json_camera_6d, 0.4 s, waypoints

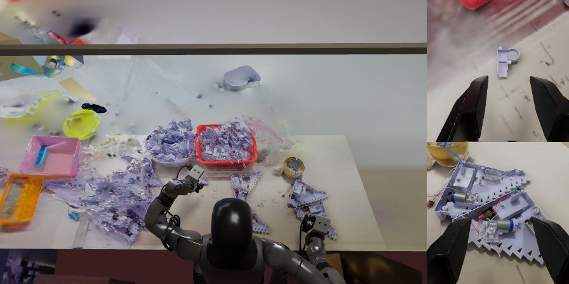R 428 324 993, 31 -45 84, 94 28 -20, 58. L -69 191 1096, 33 5 94, 83 46 -32, 40. Camera 1102, -1 -54 -84
{"right": {"position": [0.428, 0.324, 0.993], "rotation": [0.141, -0.847, -0.512, 0.940, 0.277, -0.199], "gripper": 0.058}, "left": {"position": [-0.069, 0.191, 1.096], "rotation": [0.447, -0.888, -0.110, 0.831, 0.458, -0.318], "gripper": 0.040}}

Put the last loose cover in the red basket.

{"right": {"position": [0.428, 0.324, 0.993], "rotation": [0.140, -0.847, -0.512, 0.940, 0.276, -0.199], "gripper": 0.059}, "left": {"position": [-0.071, 0.204, 1.116], "rotation": [0.458, -0.884, -0.090, 0.826, 0.461, -0.324], "gripper": 0.040}}
